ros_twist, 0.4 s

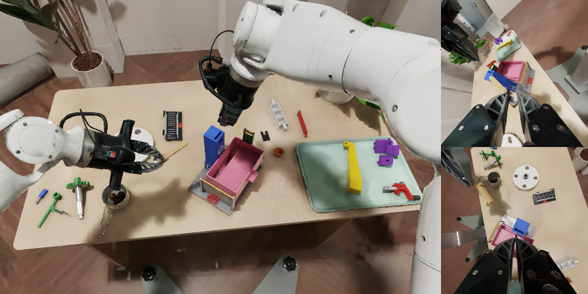R 503 -15 267, -1 28 -96, 98 -18 -6, 0. L 417 147 240, 17 -71 -68, -85 24 -46, 12. Camera 83 16 816, 53 -2 -85, -5 -100 0

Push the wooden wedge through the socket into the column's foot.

right_twist: {linear: {x: 0.039, y: 0.049, z: -0.054}, angular: {x: -0.04, y: -0.10, z: 0.12}}
right_gripper: {position: 0.000}
left_twist: {linear: {x: 0.009, y: -0.022, z: -0.115}, angular: {x: -0.04, y: 0.28, z: 0.24}}
left_gripper: {position: 0.000}
